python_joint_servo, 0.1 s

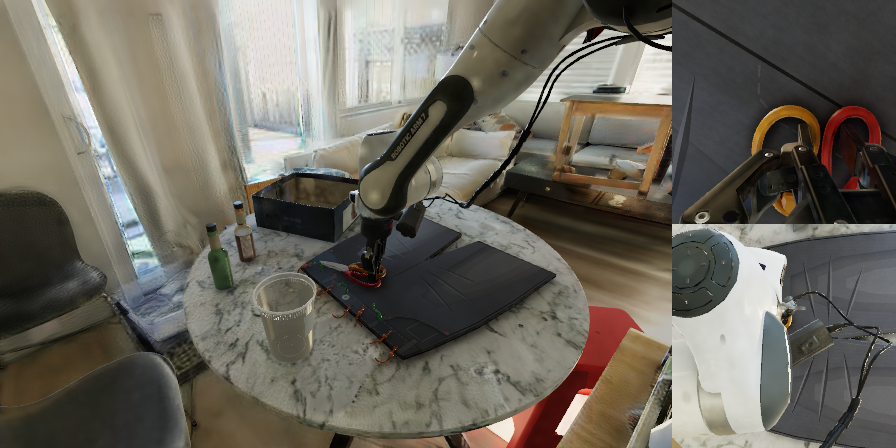R joints -3 30 7 -117 -4 148 -24, 595 44 33, 0 2 -100, -49 87 2, 27. Camera 112 516 515, 72 -53 -45, -61 -79 -3
arm.servo_j([-0.048, 0.528, 0.114, -2.041, -0.067, 2.575, -0.416])
arm.gripper.move(0.027)

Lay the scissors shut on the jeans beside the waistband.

arm.servo_j([-0.012, 0.527, 0.090, -2.046, -0.080, 2.575, -0.344])
arm.gripper.move(0.000)
